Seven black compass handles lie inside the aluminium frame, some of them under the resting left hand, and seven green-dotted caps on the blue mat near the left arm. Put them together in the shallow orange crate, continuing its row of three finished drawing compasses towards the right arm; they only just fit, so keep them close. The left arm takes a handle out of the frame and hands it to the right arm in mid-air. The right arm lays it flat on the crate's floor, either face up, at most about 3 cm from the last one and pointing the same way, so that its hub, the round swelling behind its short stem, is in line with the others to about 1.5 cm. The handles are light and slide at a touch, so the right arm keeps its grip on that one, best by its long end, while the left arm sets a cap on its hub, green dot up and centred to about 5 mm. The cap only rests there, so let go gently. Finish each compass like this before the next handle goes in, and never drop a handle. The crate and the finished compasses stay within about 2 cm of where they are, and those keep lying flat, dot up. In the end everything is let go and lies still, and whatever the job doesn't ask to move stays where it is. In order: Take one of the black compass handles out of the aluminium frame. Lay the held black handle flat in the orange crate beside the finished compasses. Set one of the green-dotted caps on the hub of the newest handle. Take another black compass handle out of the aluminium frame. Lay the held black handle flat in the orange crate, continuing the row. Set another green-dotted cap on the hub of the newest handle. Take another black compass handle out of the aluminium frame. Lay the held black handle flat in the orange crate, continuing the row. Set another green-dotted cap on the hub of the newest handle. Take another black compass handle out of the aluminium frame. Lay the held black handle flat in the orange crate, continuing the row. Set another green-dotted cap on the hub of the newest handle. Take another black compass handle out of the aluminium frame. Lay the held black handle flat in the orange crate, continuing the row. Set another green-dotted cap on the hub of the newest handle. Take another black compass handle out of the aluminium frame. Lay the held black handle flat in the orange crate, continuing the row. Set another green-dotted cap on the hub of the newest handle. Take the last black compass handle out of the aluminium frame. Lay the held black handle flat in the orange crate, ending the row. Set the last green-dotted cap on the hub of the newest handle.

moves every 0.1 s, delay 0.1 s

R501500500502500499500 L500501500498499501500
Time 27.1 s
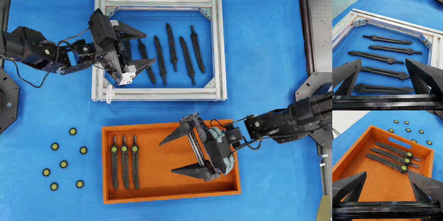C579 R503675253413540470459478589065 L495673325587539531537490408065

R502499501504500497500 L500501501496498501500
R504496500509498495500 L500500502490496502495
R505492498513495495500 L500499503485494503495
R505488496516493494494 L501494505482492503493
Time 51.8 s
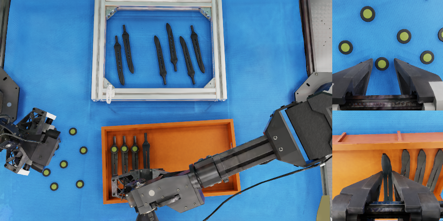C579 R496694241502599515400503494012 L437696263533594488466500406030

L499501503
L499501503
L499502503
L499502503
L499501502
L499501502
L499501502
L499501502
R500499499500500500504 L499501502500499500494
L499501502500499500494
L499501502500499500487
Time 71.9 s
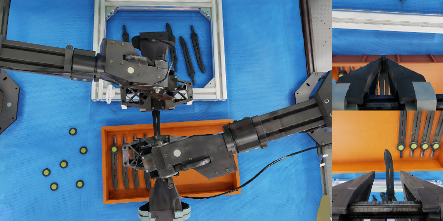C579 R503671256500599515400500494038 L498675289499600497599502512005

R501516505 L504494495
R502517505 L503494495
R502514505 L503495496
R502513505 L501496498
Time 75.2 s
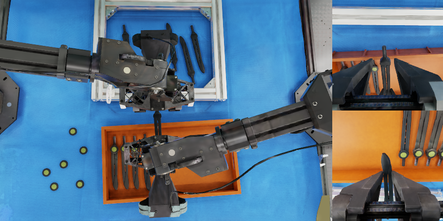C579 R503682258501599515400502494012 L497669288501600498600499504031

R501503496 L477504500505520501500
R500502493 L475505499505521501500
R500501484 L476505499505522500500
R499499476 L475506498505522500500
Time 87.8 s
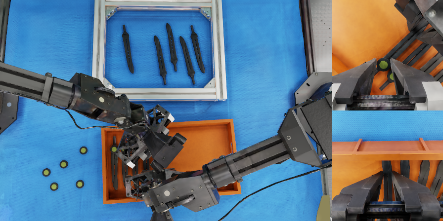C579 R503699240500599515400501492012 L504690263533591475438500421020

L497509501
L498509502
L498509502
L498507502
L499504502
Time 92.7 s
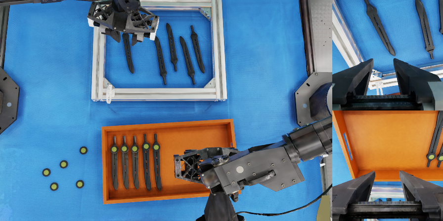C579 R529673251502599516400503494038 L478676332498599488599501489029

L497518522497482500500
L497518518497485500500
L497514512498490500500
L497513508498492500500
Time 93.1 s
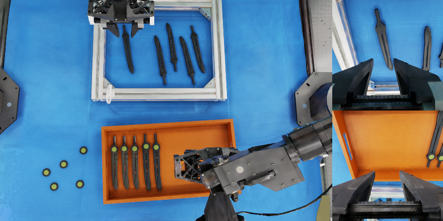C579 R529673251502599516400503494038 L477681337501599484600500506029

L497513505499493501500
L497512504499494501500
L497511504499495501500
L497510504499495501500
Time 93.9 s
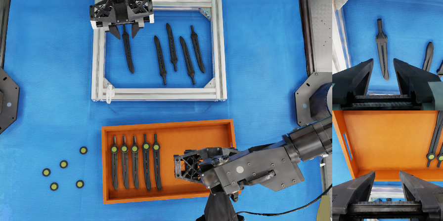C579 R529673251502599516400503494038 L477688339503598482599500517029

L497505503
L498502503
L497501502
L497501502
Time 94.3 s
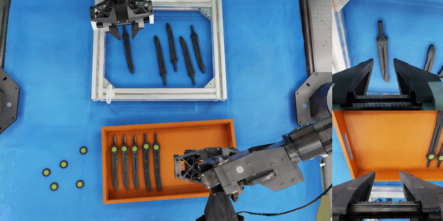C579 R529673251502599516400503494038 L477689339503598481598501518029

L498501502
L498501502
L498501502
L498501502
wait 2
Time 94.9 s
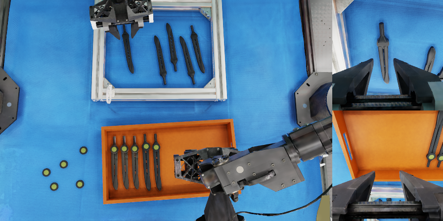C579 R529673251502599516400503494038 L477689339503598482598501519029

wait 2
L502506495500498500500
L503512489500497500500
L504516490
L504517492
L503513494
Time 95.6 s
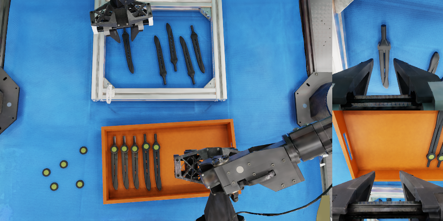C579 R529673251502599516400503494038 L476694338503598482597501522029

L502510495
L502506495
L503503495
L503502496
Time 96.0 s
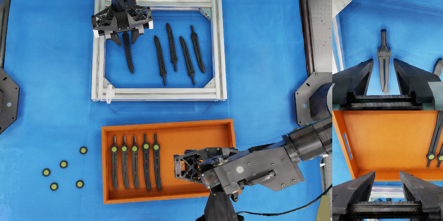C579 R529673251502599516400503494038 L476697338503598482597501523029

L503502495
L503501496
L503502496
L503502495
L503502495
L502502495500501499472
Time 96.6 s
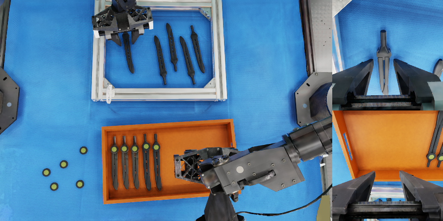C579 R529673251502599516400503494038 L477697338503598482597501523028

L502502495500501499472
L501502495500502500485
L501503495500502500489
L501502495500502500489
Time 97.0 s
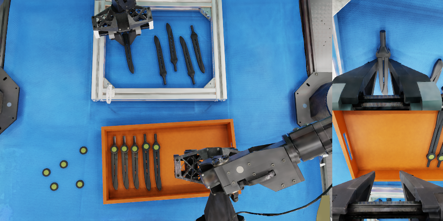C579 R529673251502599516400503494038 L477697338504598482597501523012

L501502495500502500489
L501494495
L501486495
L502472494
L505458494
L508449495501502497490
L511450489502506497490
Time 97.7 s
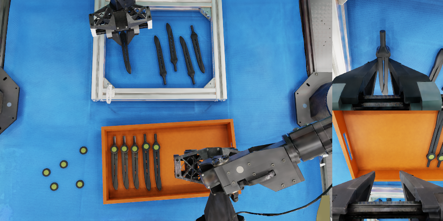C579 R529673251502599516400503494038 L476691336501598480597504522012

L513452482502509497490
L513458479502509497490
L515468473502507497490
L517476467501506497490
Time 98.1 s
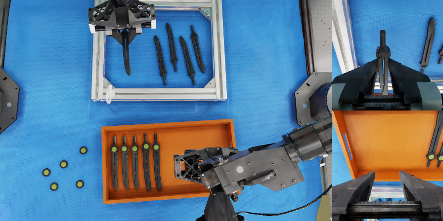C579 R529673251502599516400503494038 L478679330499598480599503514012

L519482462501504497490
L520485460501502497490
L519487460501501497490
L519488460501501496490
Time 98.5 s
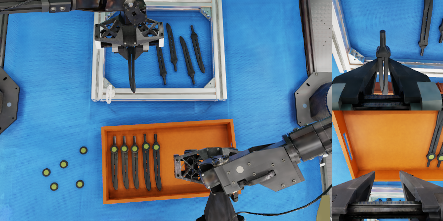C579 R529673251502599516400503494038 L483677316498598481599505511012

R496499501 L520488460501501496490
R492498502 L520488460501501496490
R481499505500501500500 L519490460501501497490
R471500509 L519492459500501497490
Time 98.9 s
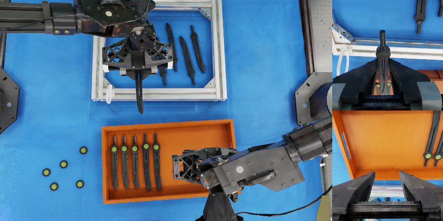C579 R526671251500599515400501494038 L488675303499598482599503512012

R465502513 L519494459500502497490
R462501513 L518495459
R463501512 L518495459
R465500511 L518494460
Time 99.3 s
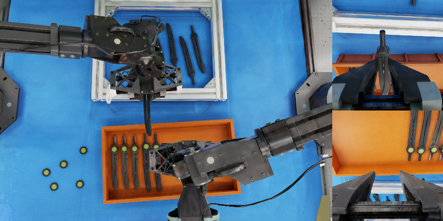C579 R514670254500599515400501495038 L493675291500598482599502511012

R477502507 L514495472
R484502505 L512495476
R487502504 L511494478
R489503503 L511494479
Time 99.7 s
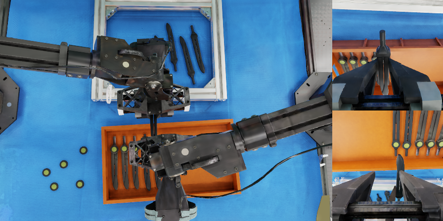C579 R505669257501599515400501495038 L497675281501598482599501511012

R492507503 L508495483
R495511503 L506494488
R497510502 L505494494
R498510502 L504494496
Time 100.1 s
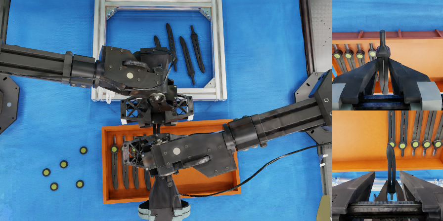C579 R503671257501599515400502495038 L498675277501598482599501511012

R500511501 L503494496
R501513501 L504495496
R502514502 L504494497
R503514502 L504494497
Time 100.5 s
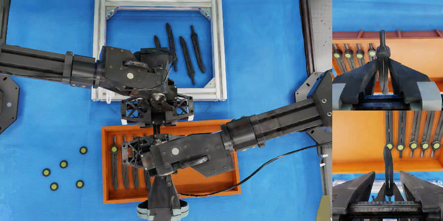C579 R503673257500599515400501495038 L499675277501598482599501511012

R502513502 L502496497
R502512502 L501497498
R503510503 L501498499
R502509502 L501498500
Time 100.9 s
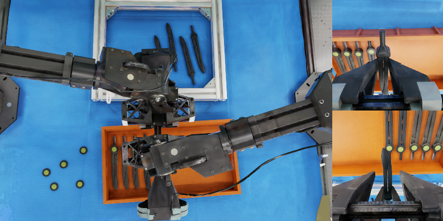C579 R503675257500599515400501494038 L499674276501598482599500510012

R503507502 L501498500
R503507502 L501498500
R502507502
R502506501
R502505502
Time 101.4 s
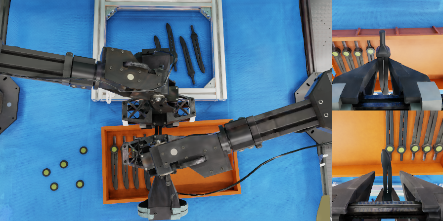C579 R503676257500599515400501494038 L499674276502598482599500510012

R501503502
R501502501
hold
hold
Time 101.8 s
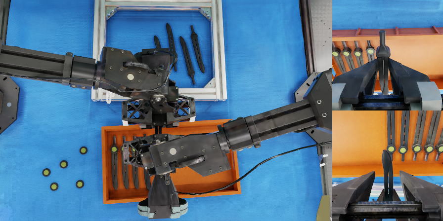C579 R503677258501599515400502495038 L499674276502598482599500510012

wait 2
R499500498500501500500
R499500495
R499500496
R498498496
R498496496
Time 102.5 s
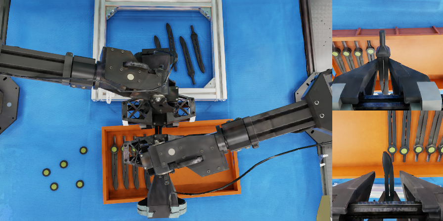C579 R503678258503599516400503496038 L499674276502598482599500510012

R498495496
R498497497
R498497497
R499498496500500501463
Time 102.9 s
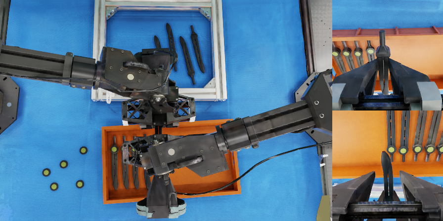C579 R503677258502599515400502496038 L499674276502598482599500510012

R500499497500500501463
R500499498500500500477
R500500499500500500489
R500499499500500500489
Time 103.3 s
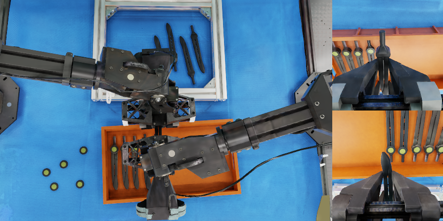C579 R503677257502599516400502496012 L499674276502598482600500510012

R500499499500500500489
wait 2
L500499500500500501520
L500498500500500501520
R500505500 L500495500500500500515
R500509501 L500493500
R500516502 L497492500
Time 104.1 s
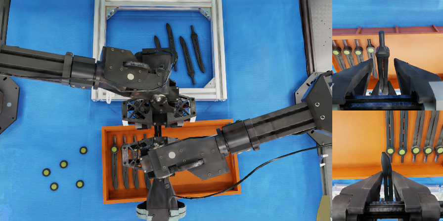C579 R503677257501599515400502496012 L499673276501598482600501510030

R502522503 L494490500
R503519503 L486494500501502500500
R504513504 L477499501502505501500
R505507500 L473502500504512501500
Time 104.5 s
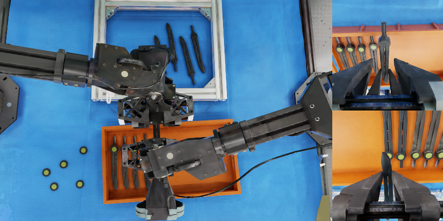C579 R502682256500599515400501496012 L496670277502598482600500509030

R506506497 L471502499505518501500
R509505488500499499490 L470503498505521501500
R511505482 L469504499506522501500
R514504477500498499490 L470504499506523500500
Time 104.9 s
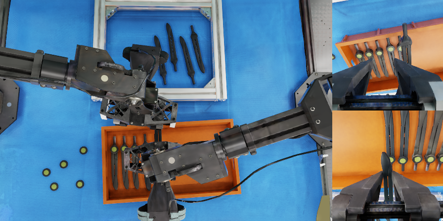C579 R504683253501599515400501496012 L487669277499599488599499486030

R514503475500498499490 L470504499507523499500
R514507476499498499490 L470504498506523499500
R513511479499498499490 L470504496506523499500
R510516486 L470505493506523499500
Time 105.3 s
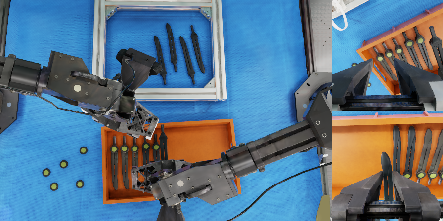C579 R508684243500599514400501493012 L479669277500600496591498459030

R508522492 L470507491507523499500
R505524499 L470506488506524498500
R504524501 L470506487506524498500
R503519504 L470507486505523498500
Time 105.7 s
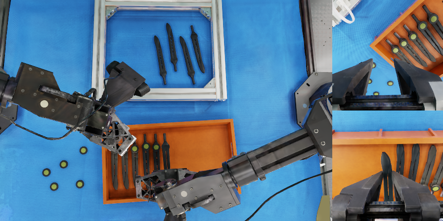C579 R509690240500599514400501492012 L470668273504600502576498435030

R503515504 L471507486505523498500
R503509504 L471507486505523497500
R503506504 L471507485505524497500
R503505504 L471508485505524497500
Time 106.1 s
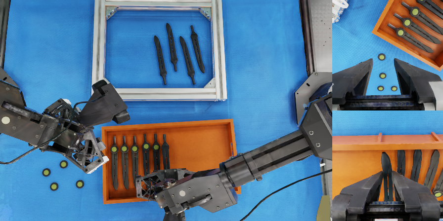C579 R509692240500599514400501492012 L461668267511599505556498417030

R504505504 L471508485505524497500
R504505504 L471508486504524496500
R504505504 L471508486504524496500
R502503503 L471514486504523496500
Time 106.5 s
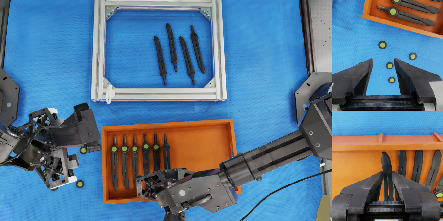C579 R509693241501599514400502492012 L453667261520598503530497405030

R501502502 L471518486504523496500
R501502502 L472527486503524496500
R500501502 L472534487503524496500
L473537487503523496500
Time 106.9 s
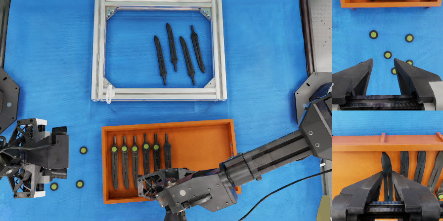C579 R510694241501599515400502492012 L445671255527596499507497400030

L473537488503522497500
L481528493503515499500
L483526496503512499500
L484527497503510500500
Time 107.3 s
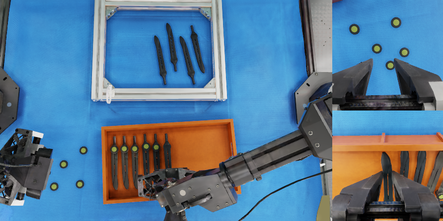C579 R510694241501599515400502492012 L438680250533594492483497402030

L483527497503511500500
L485525499503510500500
L490520501504507501500
L492519503504504502500
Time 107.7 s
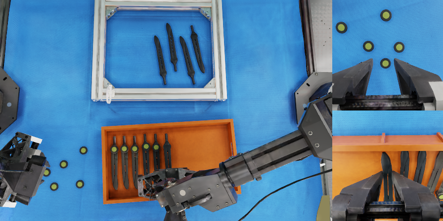C579 R510694241501599515400502492012 L435684247534593487473497404030

L493520504504503502500
L492520504504503502500
L492520504504503502500
L492520505504503502500
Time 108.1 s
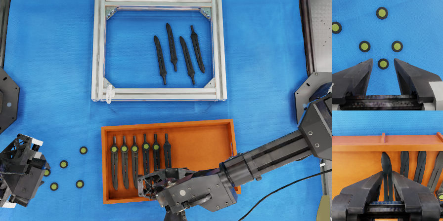C579 R510694241501599515400502492012 L435687246535593486470497405030

L492519506504503502500
L493517506504502503500
L494515506504502503500
L494513507504501503500
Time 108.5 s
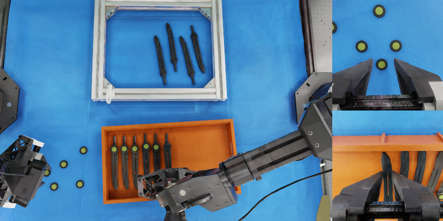C579 R510694241501599515400502492012 L434689246535593485469497405030

L494513508505501503500
L494512508504501503500
L495512507504501503500
L496509505503500502500
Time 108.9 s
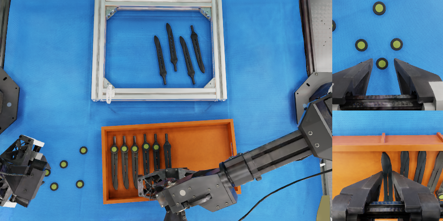C579 R510694241501599515400502492012 L433691246534593487469498405030

L497505503
L499503502
hold
hold
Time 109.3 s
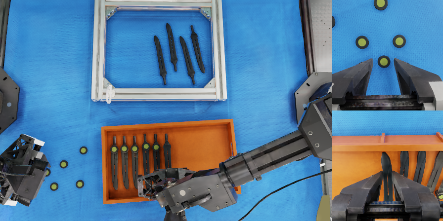C579 R510694241501599515400502492012 L433692247532594489468499405030

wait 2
R500502501500500500504 L500504500
R500504502 L499508500
R500506503 L500509500
R500509504 L500507500
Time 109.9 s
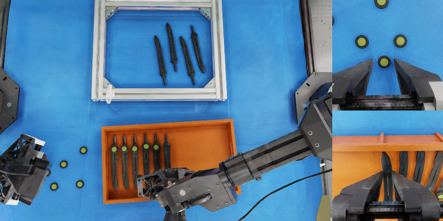C579 R509694241500599514400501492012 L433694248532594489469499405030

R502512504 L500504500
R504513503 L500502500
R504511503 L500502500
R504510502
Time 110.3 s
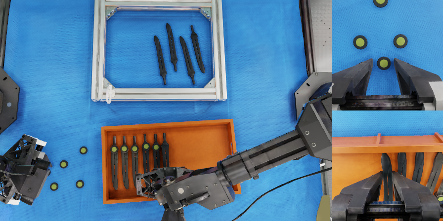C579 R509696241500599514400501493012 L433696247532594488469499405030

R504510502 L500502500
R504509502
R504507502 L499502501
R504506502 L499502501
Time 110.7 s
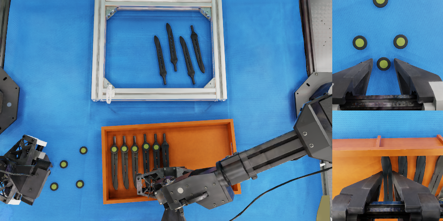C579 R509698241500599514400501492012 L433696247533594488469499405030

R504506502 L499502500
R504506502 L499502501
R503504501 L499502501501500500494
R502501501 L498502501501501500494
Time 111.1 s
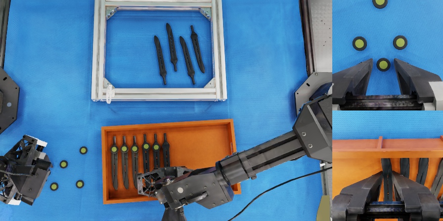C579 R509699242501599514400502492012 L433696247533594488469499405029

L498502501501501501487
L498502501500500501487
L498502501500500501488
L498502501500500501489
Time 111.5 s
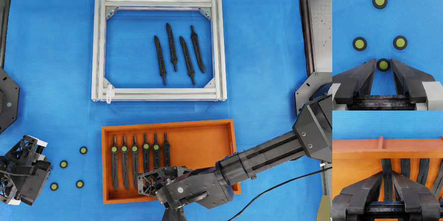C579 R510699242501599514400502492012 L433696247533594488468499405020

L498502501501500501494
L498502502501500501494
L498494502501500500494
L498486501501500500504
